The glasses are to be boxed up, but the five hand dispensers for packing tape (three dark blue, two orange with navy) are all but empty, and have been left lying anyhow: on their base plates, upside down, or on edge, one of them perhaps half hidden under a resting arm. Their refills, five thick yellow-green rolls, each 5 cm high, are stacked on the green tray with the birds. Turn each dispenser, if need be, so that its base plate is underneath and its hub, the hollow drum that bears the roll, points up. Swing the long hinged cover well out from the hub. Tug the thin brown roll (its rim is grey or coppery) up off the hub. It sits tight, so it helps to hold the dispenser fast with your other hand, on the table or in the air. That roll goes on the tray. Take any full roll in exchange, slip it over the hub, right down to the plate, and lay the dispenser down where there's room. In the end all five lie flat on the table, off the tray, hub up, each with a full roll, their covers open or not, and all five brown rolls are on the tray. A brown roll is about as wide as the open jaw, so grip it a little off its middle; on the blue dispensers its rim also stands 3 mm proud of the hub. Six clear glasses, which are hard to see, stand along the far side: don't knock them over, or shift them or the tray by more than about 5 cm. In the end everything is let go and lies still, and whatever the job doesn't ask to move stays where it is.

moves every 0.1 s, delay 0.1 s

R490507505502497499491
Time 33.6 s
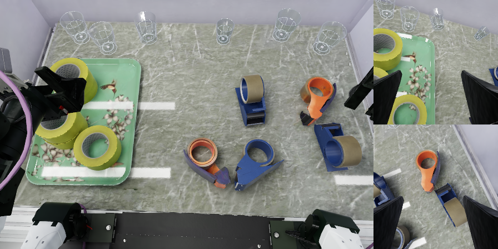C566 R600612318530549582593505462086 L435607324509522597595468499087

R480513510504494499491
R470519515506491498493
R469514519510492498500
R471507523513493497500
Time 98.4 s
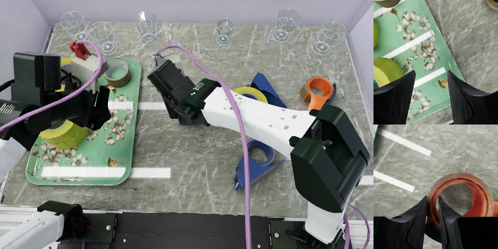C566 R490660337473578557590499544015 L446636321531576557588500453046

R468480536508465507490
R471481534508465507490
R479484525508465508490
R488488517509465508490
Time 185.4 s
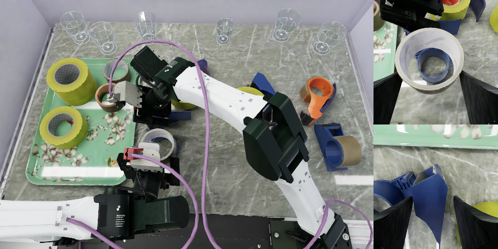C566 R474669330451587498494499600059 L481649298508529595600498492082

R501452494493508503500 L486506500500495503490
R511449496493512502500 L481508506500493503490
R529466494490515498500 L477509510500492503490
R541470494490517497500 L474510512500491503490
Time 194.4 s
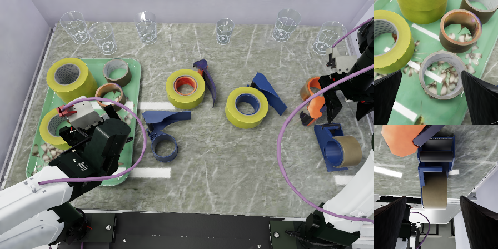C566 R606653323500599484599502511077 L433656322456540581587496549083

L480503516475522495476
L488499518478523493500
L497499516483521492500
L501502512485520492500
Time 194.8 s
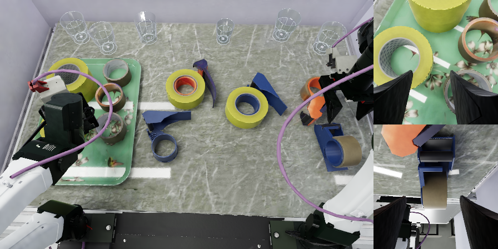C566 R606653323500599484599502511077 L420654327462555574590502544054

L503504509487517492500
L501502509489514493500
L501501509492512493500
L503500508494511493500
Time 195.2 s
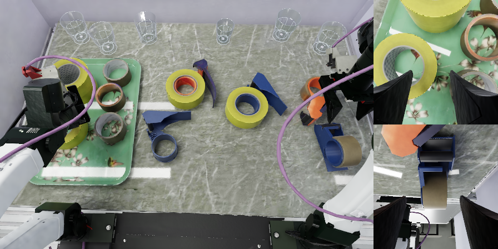C566 R606653323500599484599502511077 L417653329472565571594503535054

L504501506495509494500
L505502506496508494500
L505504507496507494500
L503506507496506494500
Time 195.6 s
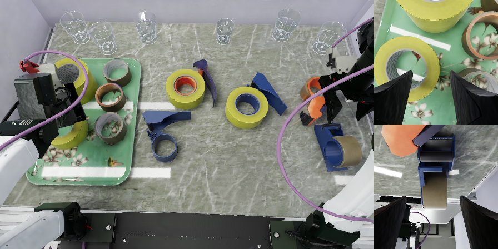C566 R606653323500599484599502511077 L415654330476569568595503530054

L503506508497506494500
L504503507498506495500
L506500506500505495500
L507497507501504496500
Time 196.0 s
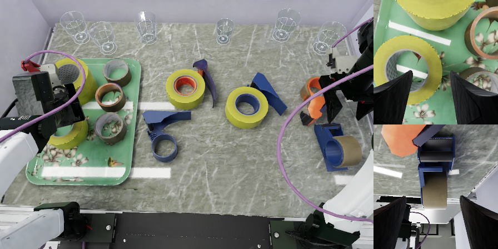C566 R606653323500599484599502511077 L414656331478572566596503529054

L507497507501504496500
L506497507501503496500
L506497507501504496500
L505497505501503496500
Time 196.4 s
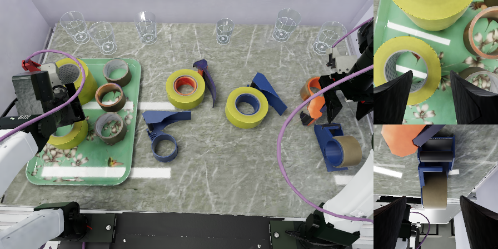C566 R606653323500599484599502511077 L415656331480572566596502527054

L504499503501502497500
L503500501
hold
hold
